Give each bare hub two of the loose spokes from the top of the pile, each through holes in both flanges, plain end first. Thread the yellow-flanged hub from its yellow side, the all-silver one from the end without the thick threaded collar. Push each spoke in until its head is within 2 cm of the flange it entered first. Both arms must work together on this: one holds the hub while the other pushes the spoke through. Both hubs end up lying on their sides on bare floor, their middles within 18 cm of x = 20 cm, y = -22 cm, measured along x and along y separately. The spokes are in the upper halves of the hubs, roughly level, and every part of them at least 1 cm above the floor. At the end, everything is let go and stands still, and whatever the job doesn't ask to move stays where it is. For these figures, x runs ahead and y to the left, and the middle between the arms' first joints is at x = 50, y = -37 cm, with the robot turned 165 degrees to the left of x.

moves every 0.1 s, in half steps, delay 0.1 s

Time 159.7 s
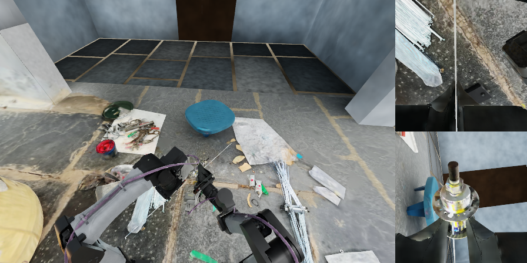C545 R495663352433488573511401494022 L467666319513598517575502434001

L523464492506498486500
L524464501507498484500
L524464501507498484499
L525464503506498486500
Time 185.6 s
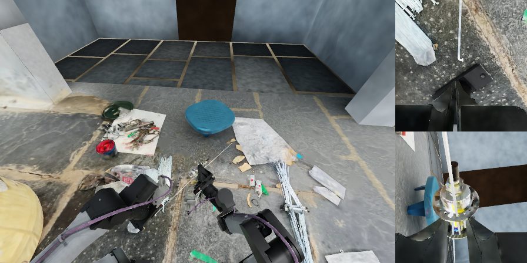C545 R496664352433488573511401494022 L449665297520595525576502435000

L485544482
L494532494
L503524503
L506520506
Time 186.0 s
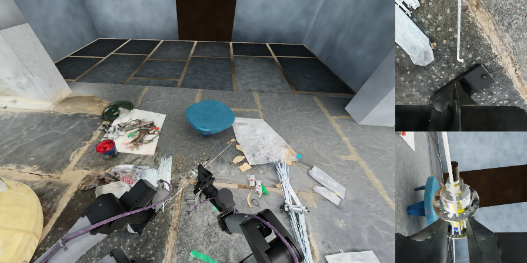C545 R496664352433488573511401494022 L448669296520595526576502435000

L501522501
L503520503
L504518504
L506516506
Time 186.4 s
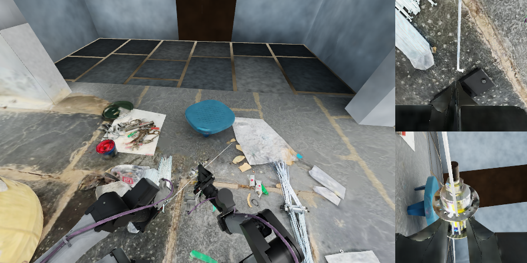C545 R496664352433488573511401494022 L450670297520595526576502435000

L506514506
L503510503
L501508501
L500506500
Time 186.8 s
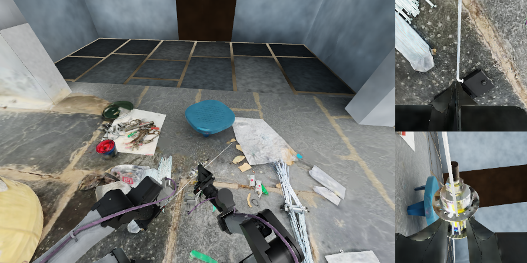C545 R496664352433488573511401494022 L451671299519595524576502435000

L499506499
L499506499
L499506499
L499506499
L499506499
L497506497
L496506496
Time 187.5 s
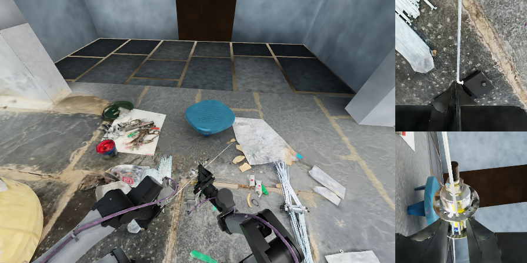C545 R496664352433488573511401494022 L451671299519595525575502434000

L497506494
L497506494
L497506494
L497506494
L497506494
L499502496
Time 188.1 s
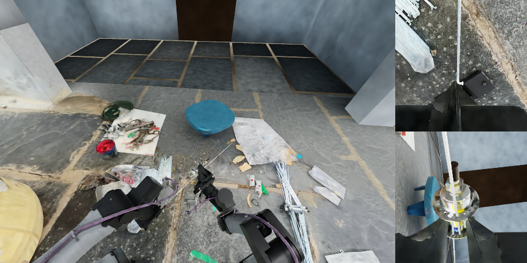C545 R496664352433488573511401494022 L451672299519595525575502434000

hold
hold
hold
L504498496500502497514
L509496494497500494506
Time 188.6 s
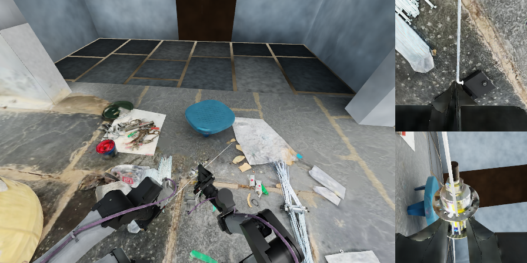C545 R496664352433488573511401494022 L451672299519595525575502434001

L508498497
L511498500
L514498503
L517498506
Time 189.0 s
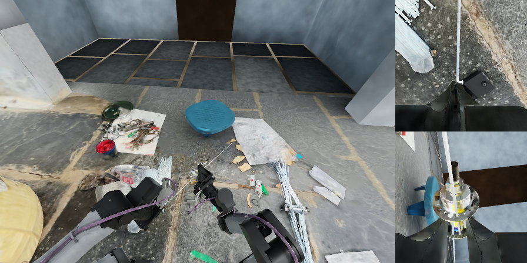C545 R496664352433488573511401494022 L451672299520595525575502434002

L523496514
L530492521
L539486531500500494500
L549478541503500492500
